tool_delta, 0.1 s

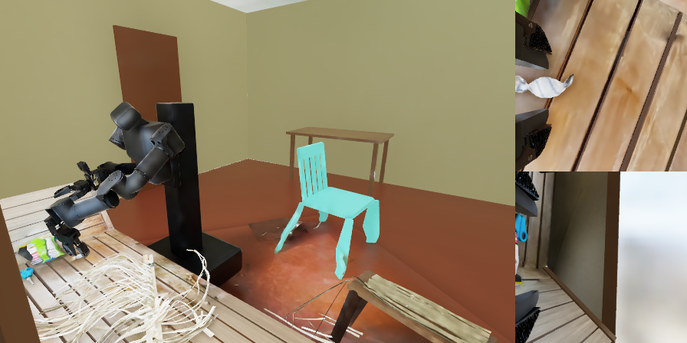R -1010 524 1259, -47 23 -85, -88 -1 48, 82. L -877 776 1161, 6 97 24, 97 0 -25, 48. Camera 790, 0 28 96, 100 0 0

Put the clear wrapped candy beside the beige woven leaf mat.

L501499500500501500487
